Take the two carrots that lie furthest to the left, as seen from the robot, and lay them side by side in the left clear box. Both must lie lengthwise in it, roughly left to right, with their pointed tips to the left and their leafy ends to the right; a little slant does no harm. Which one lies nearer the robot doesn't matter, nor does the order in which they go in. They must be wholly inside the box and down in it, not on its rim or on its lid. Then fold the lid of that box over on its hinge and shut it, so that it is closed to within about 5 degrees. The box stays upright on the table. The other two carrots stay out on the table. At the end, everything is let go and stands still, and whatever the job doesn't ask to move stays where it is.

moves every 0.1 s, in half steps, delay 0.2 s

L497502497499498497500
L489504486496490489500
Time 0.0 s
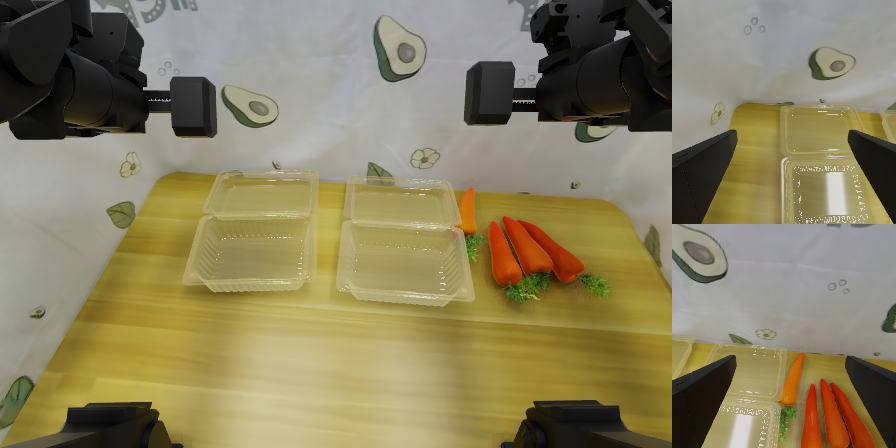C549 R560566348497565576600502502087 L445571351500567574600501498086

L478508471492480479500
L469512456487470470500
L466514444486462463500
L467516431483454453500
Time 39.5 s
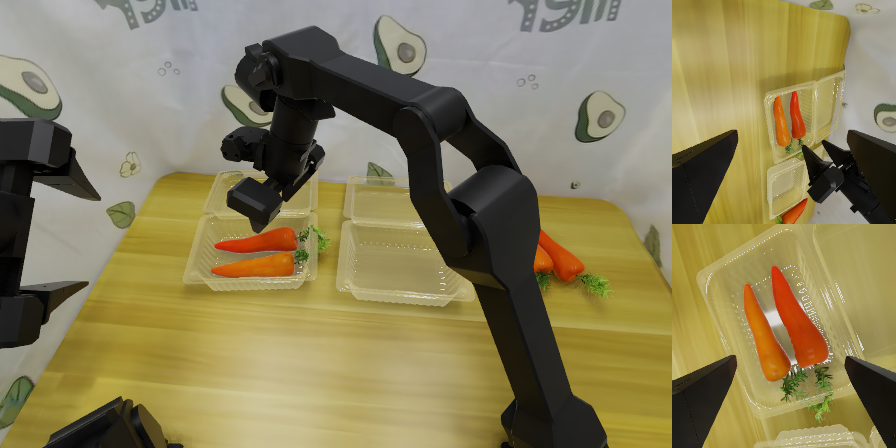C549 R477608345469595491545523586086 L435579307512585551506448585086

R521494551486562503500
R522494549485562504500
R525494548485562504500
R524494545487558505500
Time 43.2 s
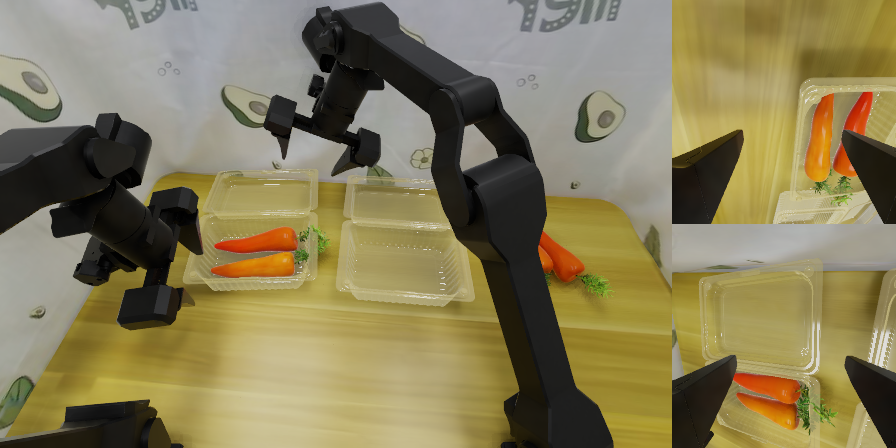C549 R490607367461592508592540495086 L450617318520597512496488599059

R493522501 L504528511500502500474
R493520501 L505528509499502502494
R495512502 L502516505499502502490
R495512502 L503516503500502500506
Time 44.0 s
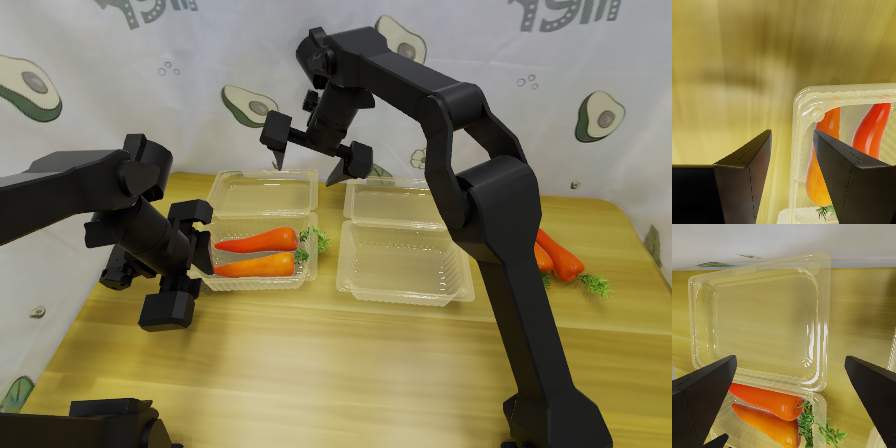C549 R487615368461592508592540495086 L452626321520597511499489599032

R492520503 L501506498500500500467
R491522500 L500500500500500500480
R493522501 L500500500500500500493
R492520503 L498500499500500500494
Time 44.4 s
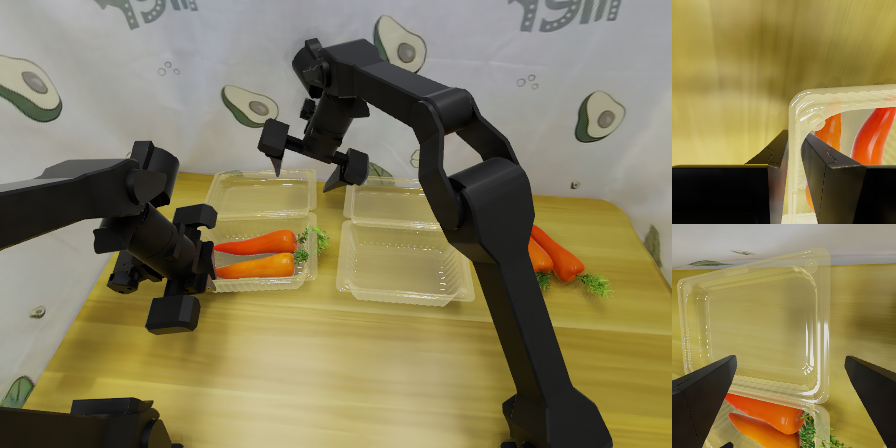C549 R486619368461592508592540494086 L452628321521597511498489599006

R492518503 L500500500500500500494
R495516502
R493518501
R493514501
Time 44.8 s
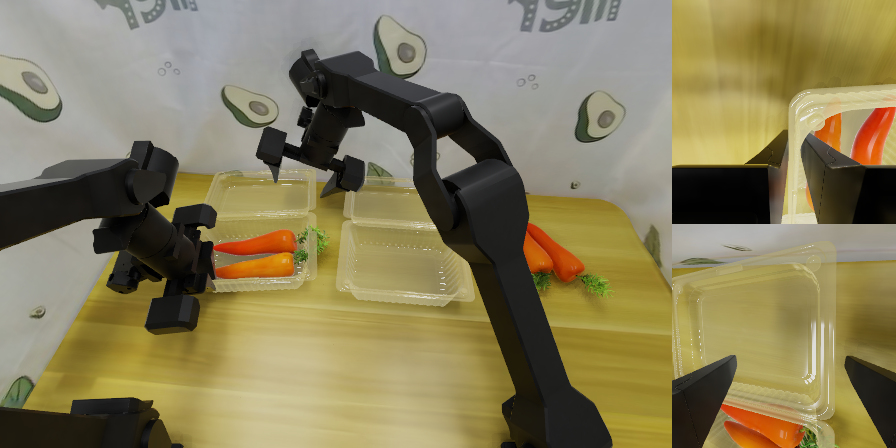C549 R484622368461592508592540494086 L452628321520597511499489599006

R495514502
R493498501509498508500
R493480501518494519500
R493480501515494515500
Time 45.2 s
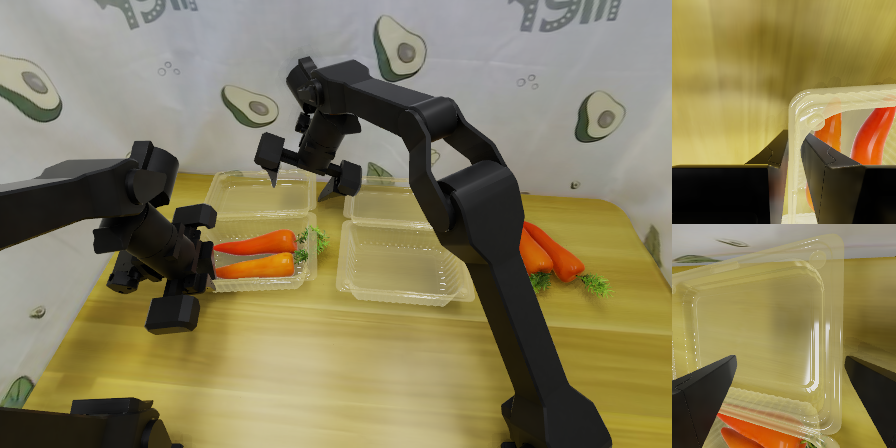C549 R483625368460591509591541495086 L452628321520597511499489599006

R497476503517490512500
R497470503522486510500
R497476501520486509500
R499476502517486505494
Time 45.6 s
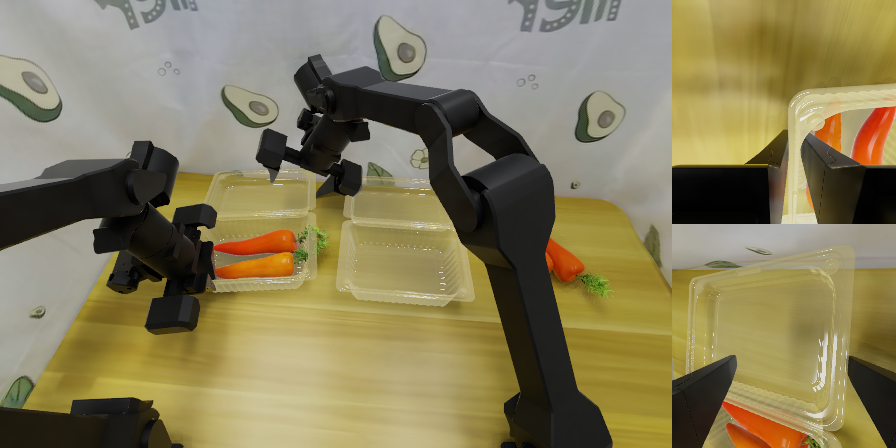C549 R482620369450585517587550507086 L452628321520597511499489599006

R503474503519484502494
R503472503520484500500
R503472499520482500493
R507472499519480497489
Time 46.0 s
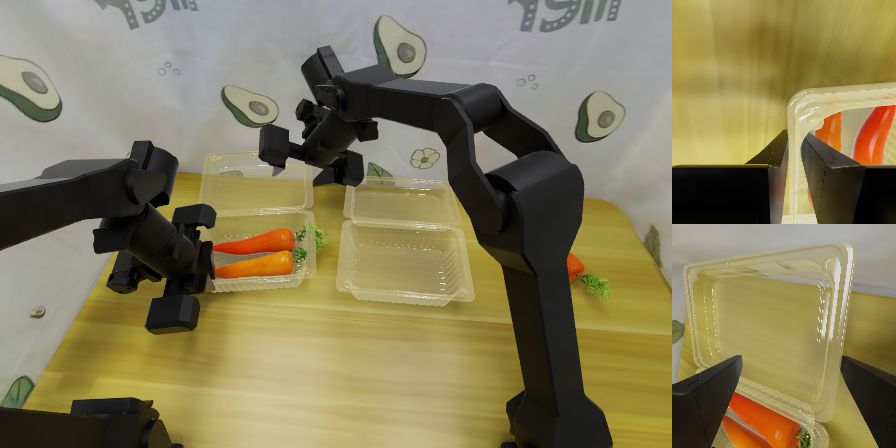C549 R483615370446581522584550522080 L452628321520597512498489599006

R505472498519480497500
R503470493517480496493
R508472491516480494489
R509472489514480493500
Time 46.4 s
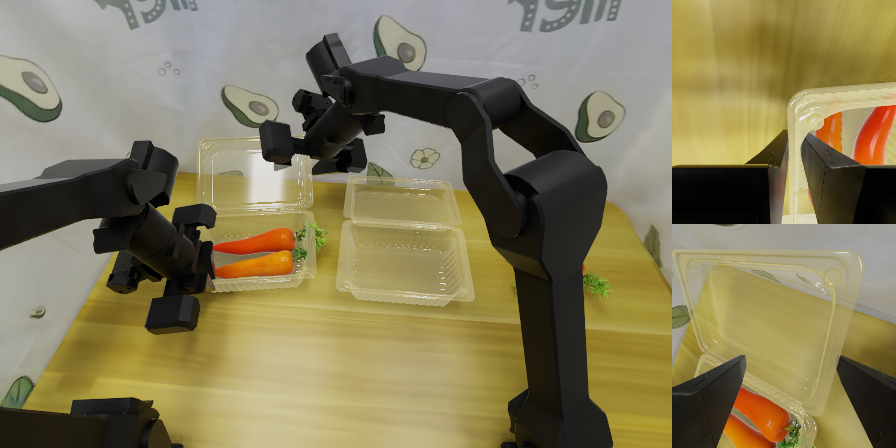C549 R484610370445580525581545538060 L452628321520597512498489599006

R505478483514478493493
R509480480516478494490
R509484480516480494500
R506486476516478494493
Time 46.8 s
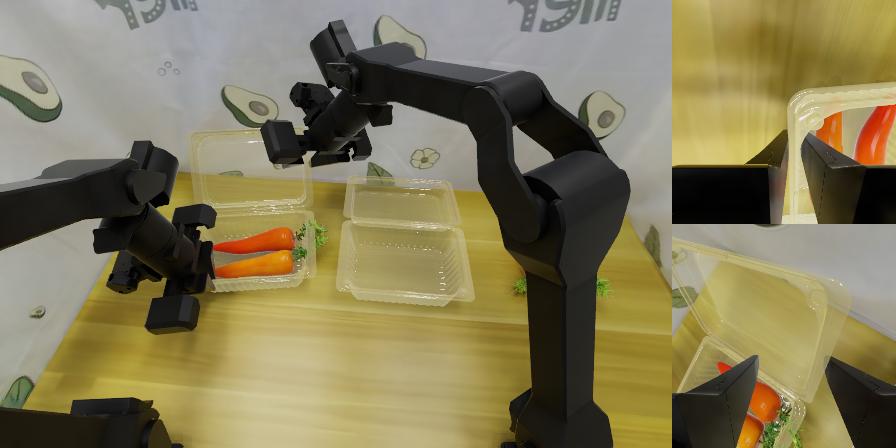C549 R486605367445580524576536554050 L452628321520597512498489599006

R509490475518478493491
R508494477516482494500
R506496476518482493494
R510494476521480492491
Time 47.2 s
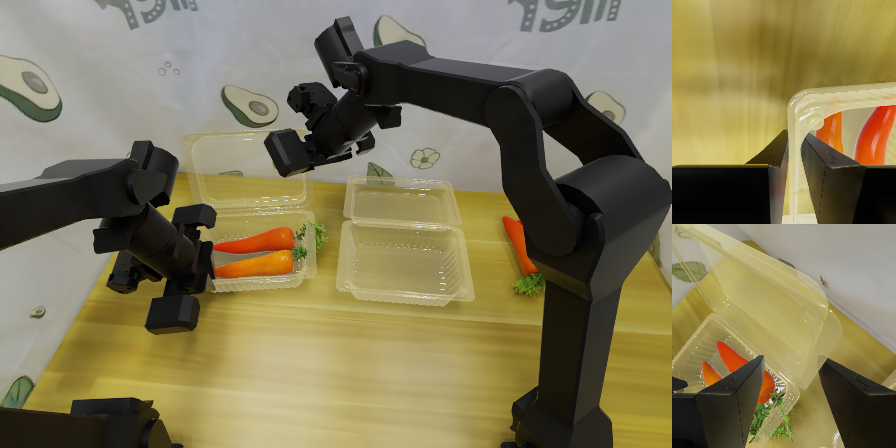C549 R487603362444579524568527568045 L452628321520597512498489599006

R506496481518482493500
R506498481520482494495
R507498479526480491493
R507500475531478489495 L500500500500500500532
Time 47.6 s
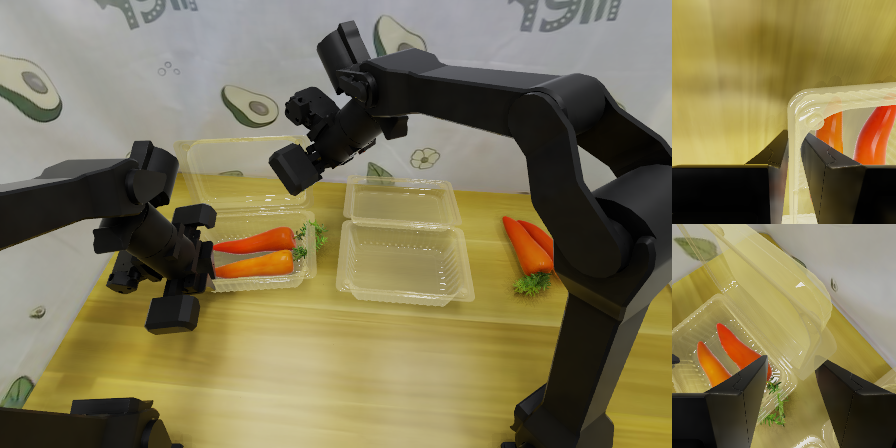C549 R489602358445579527560515578029 L452628321520597512498489599006

R507502475532478488500 L500500500500500500532
R504502480526484490495 L496488498500500500526
R503502484518490493500 L494476498500500500505
R503502488516492494500 L493470497
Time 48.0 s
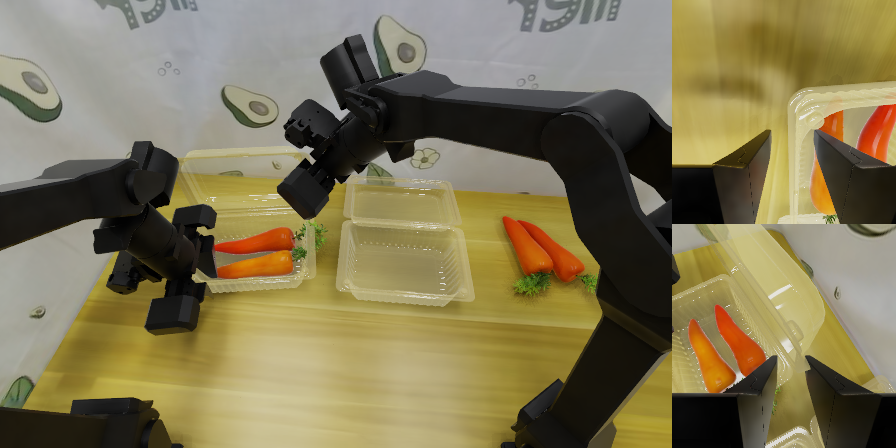C549 R490602353446577535547493588024 L452627321520597511498489599040

R501500487516490494500 L493470495
R501500492511494494500 L494480498
R501502494509496495500 L495482491
R500502496508496497500 L494482484498500499500
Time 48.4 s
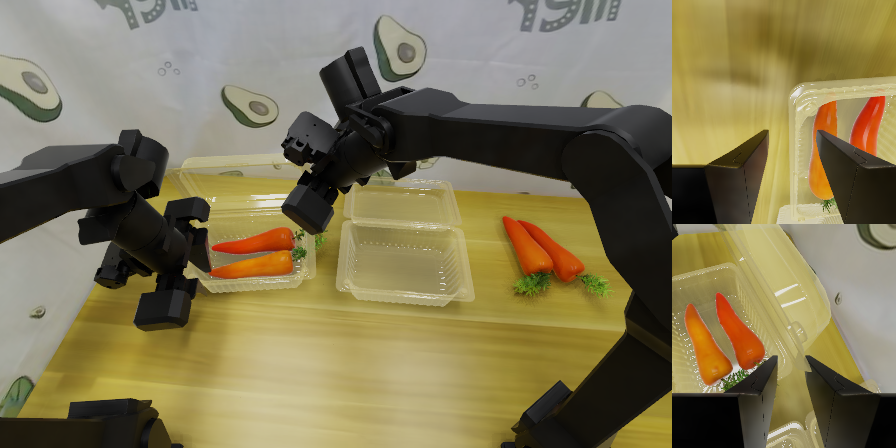C549 R490602351447576539542483589021 L451622320520597511498489599037

R501502494508496497500 L491478481
R501500494509496495500 L490478483497500501500
R501500494511496496500 L490478483
R501500494511494496500 L490478483
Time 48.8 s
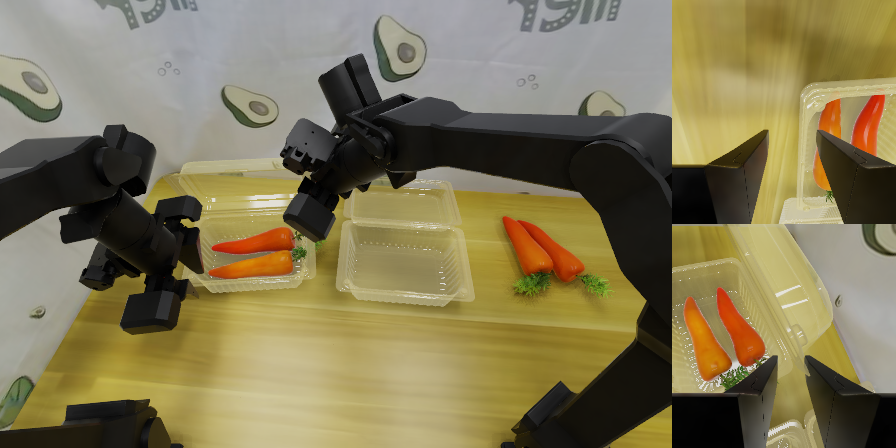C549 R490603349448575541539478589021 L449618316521597509498491600037

R501502494509494495500 L490478478498500499500
R500500496506496496500 L493484486
R502502494508498497500 L493484486497500501500
R501502494511496496500 L494482484
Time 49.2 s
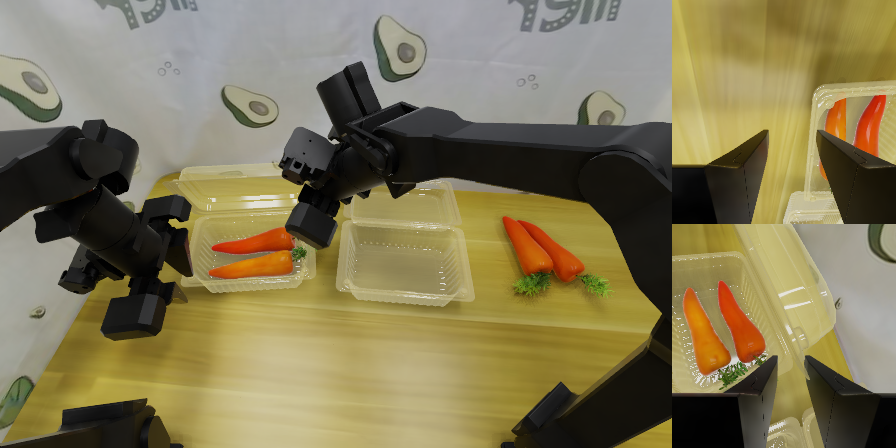C549 R490603348449574543535472589021 L447615312521598507497493600037

R501506494511496494500 L491480481
R501504494511496494500 L489482480498500499500
R501502492513496495500 L489480480
R501502492511494494500 L490480478497502501500
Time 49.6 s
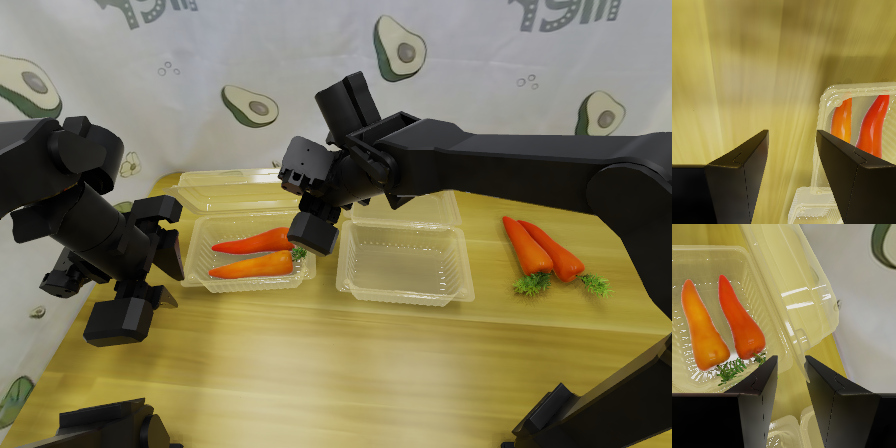C549 R490604347450573547532465588021 L446611309521598506498495600037

R503508488519492491500 L496488489497500501533
R503512484529488489500 L499496497500500500533
R502516479534486487500 L499498502502500501520
R504514480536488487500
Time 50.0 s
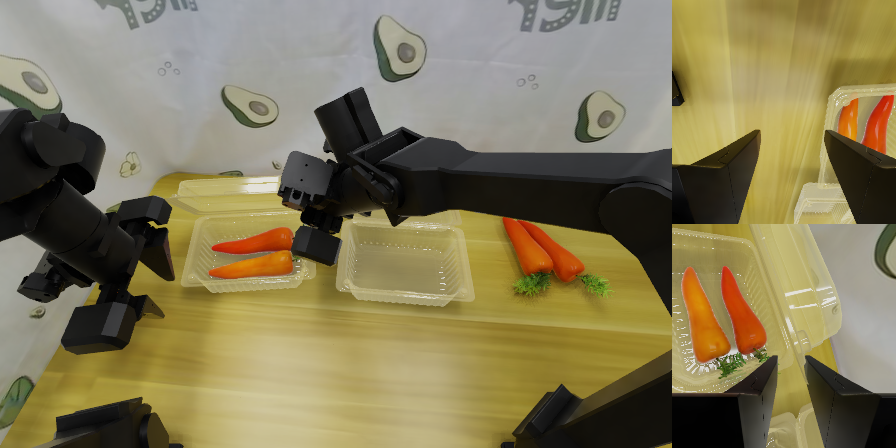C549 R491605344451569553524452584021 L445609306521598504498496600071

R511502481523492493500
R516490483511496496500
R518484484
R519486482503498499500
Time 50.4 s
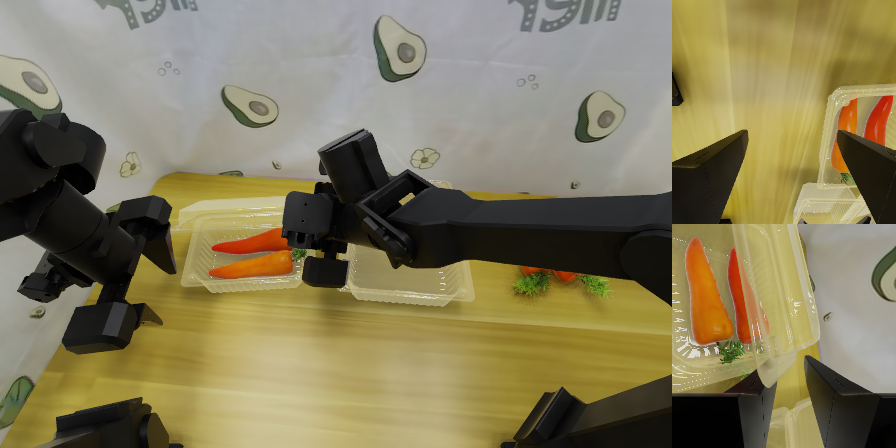C549 R492606340451563561515437576021 L445609306521598504498496600069

R512490488
R511488490503500499511
R512482488502500501511
R517480486500500500505
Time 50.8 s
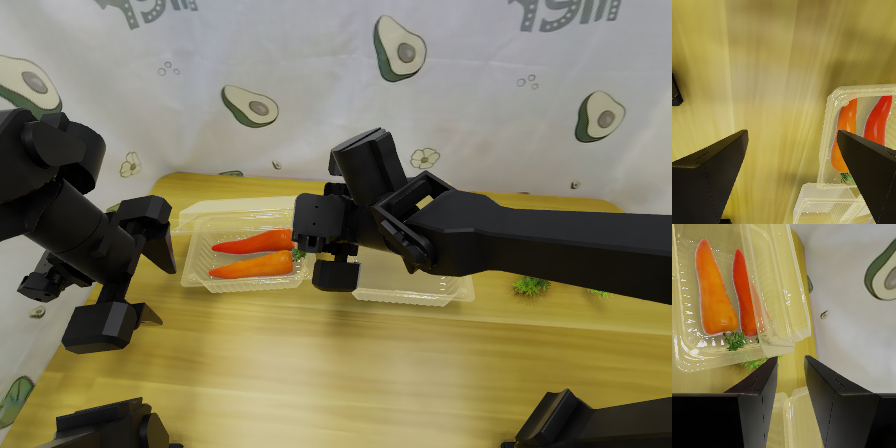C549 R495604337451562561514436576027 L445609306521598505498496600069

R519478486
R516478487
R516478487
R513478490500500500519
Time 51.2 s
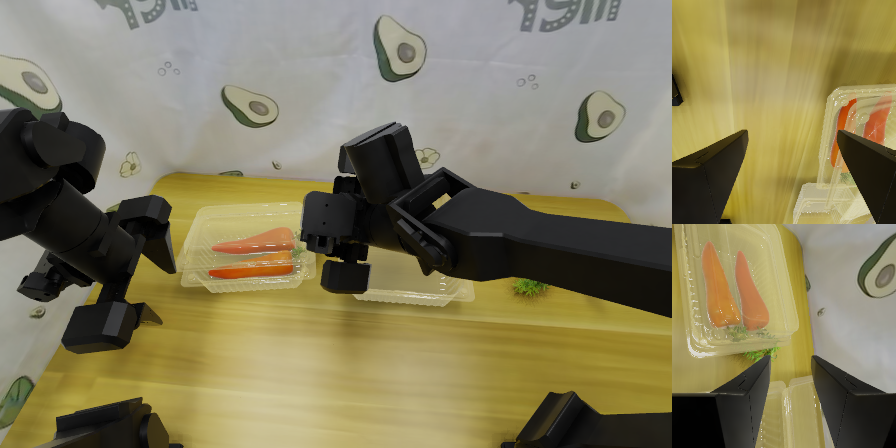C549 R499599334451562561514436576032 L445609306521598505498496600069

R509478493500500500519
R508478497502500501509
R508482497
R508482497
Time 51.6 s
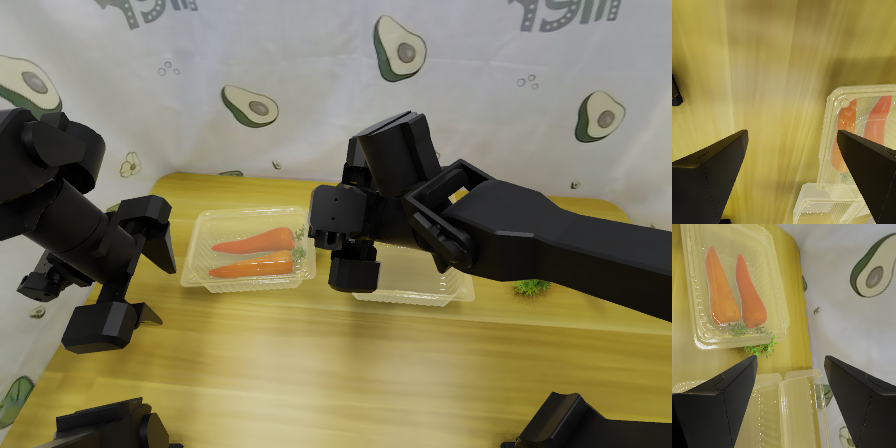C549 R501596333451562561514436576051 L445609306521598505498496600069

R506484496
R505486498
R503490497500500500519
R503488497500500500519
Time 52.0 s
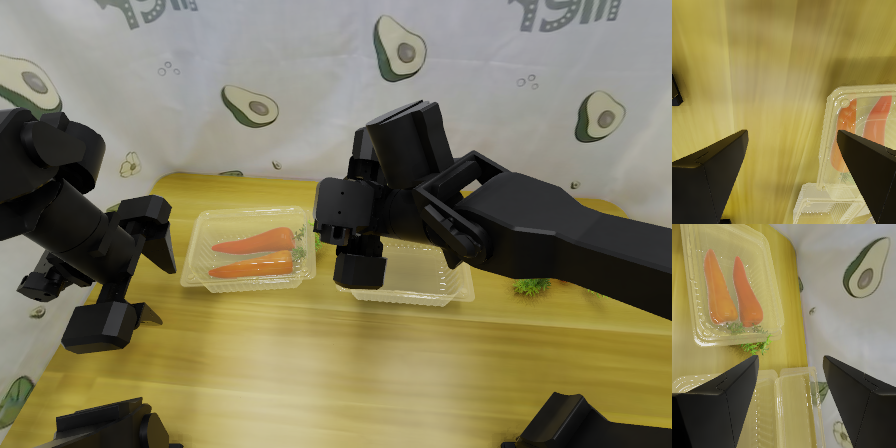C549 R502593332451562562515436576051 L445609306521598505498496600069

R503488497500500500509
R504488500
R503490499
R503490497
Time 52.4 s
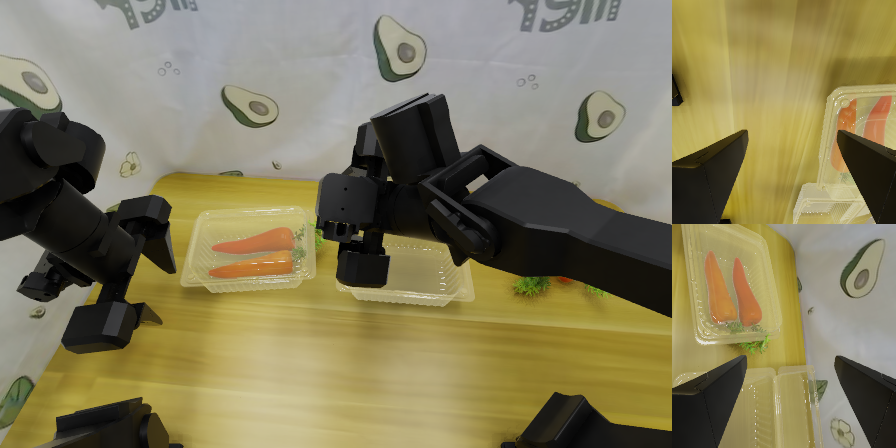C549 R503591332451562562515436576069 L445609306521598505498496600069

R504492500
R504490500
R503490499
R503490497
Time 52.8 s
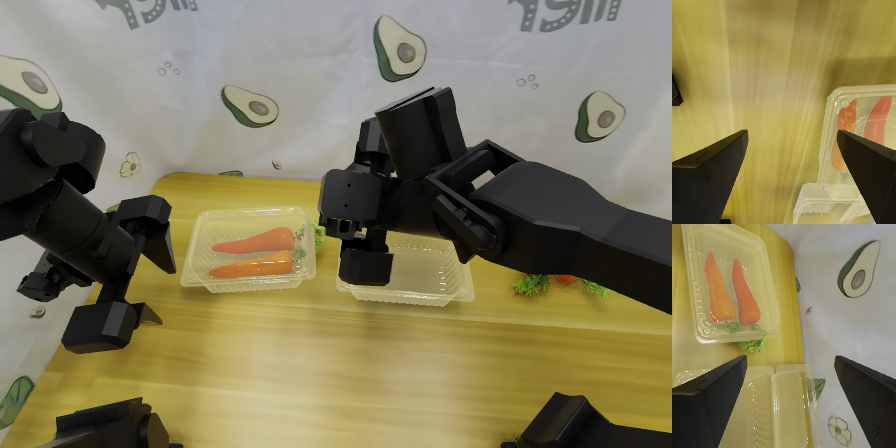C549 R504589332451562562515436576069 L445609306521598505498496600069

R503490497
R504490500
R503490499
R501492498
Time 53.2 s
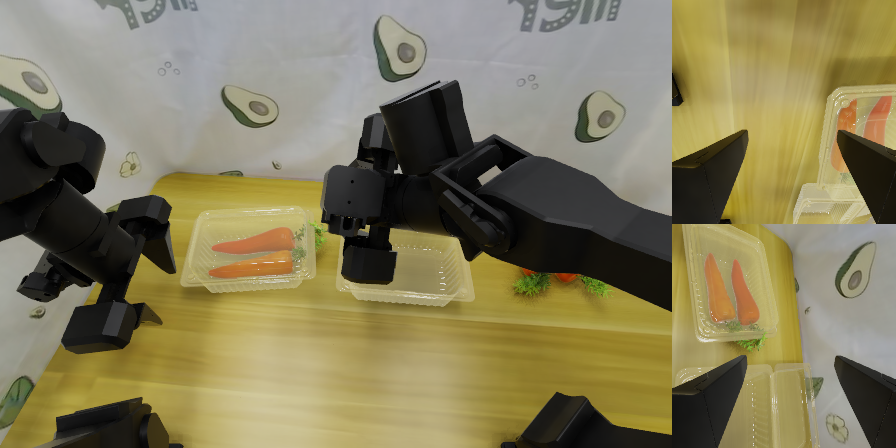C549 R504588331451562562515436576069 L445609306521598505498496600069

R500496500
hold
hold
hold
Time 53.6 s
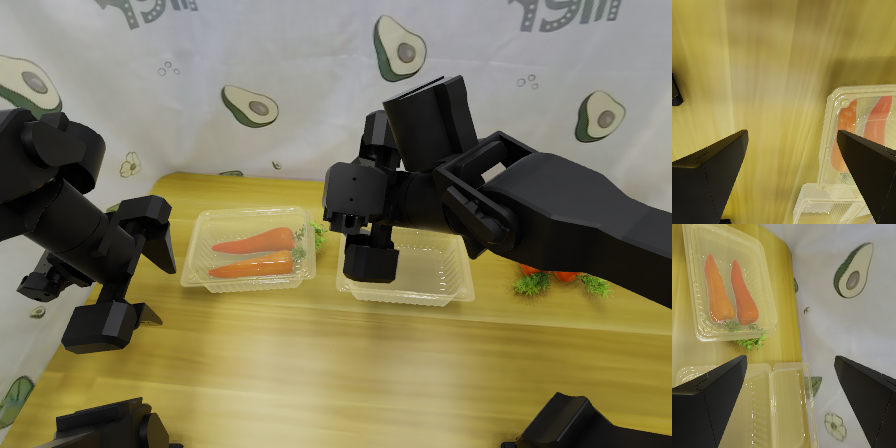C549 R505587331451562562515436576069 L445609306521598505498496600069

R498496499
hold
hold
hold
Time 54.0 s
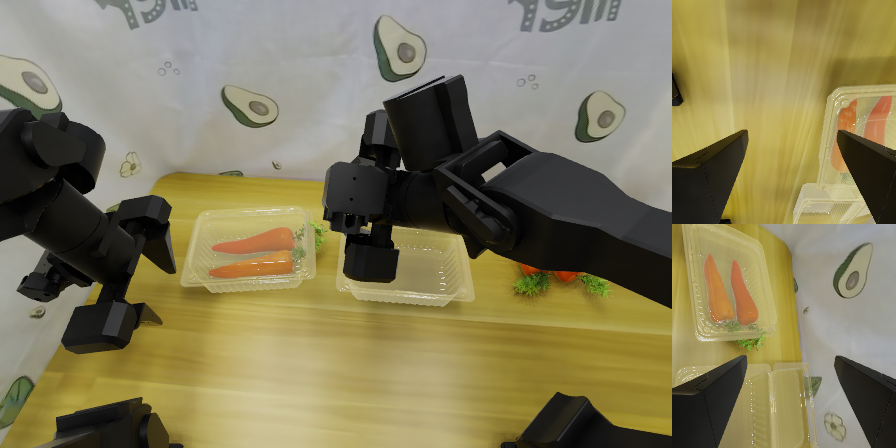C549 R505587331451562562515436576069 L445609306521598505498496600069

hold
hold
hold
hold
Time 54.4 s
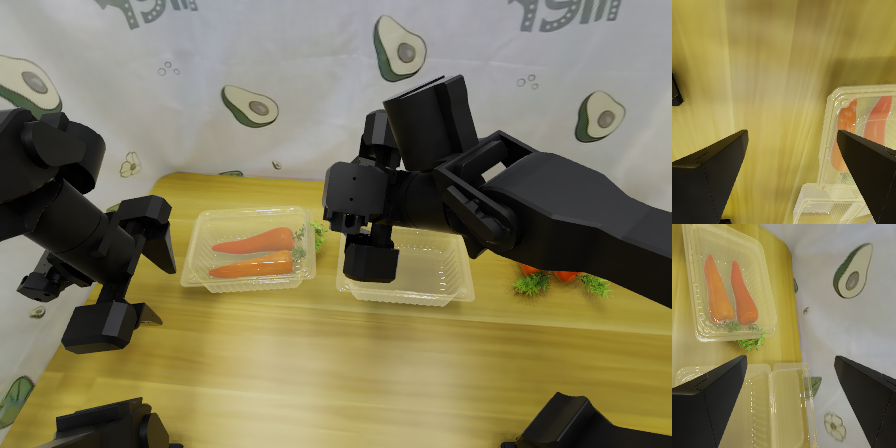C549 R505587331451562562515436576069 L445609306521598505498496600069

hold
hold
hold
hold
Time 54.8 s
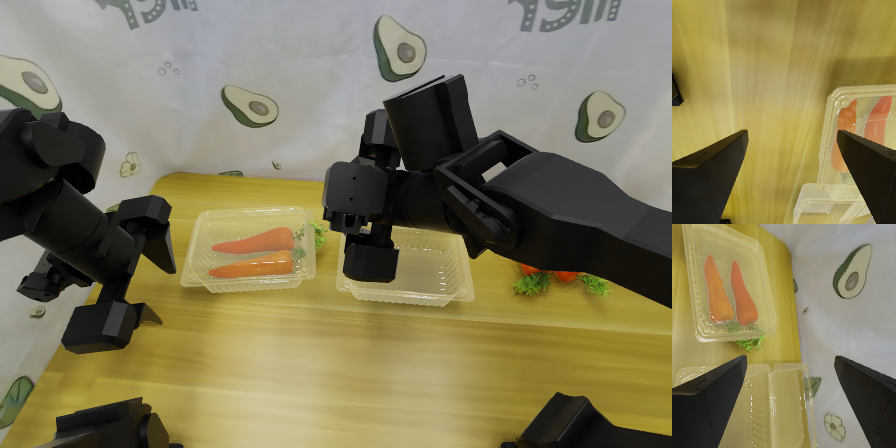C549 R504587331451562562515436575069 L445609306521598505498496600069

done
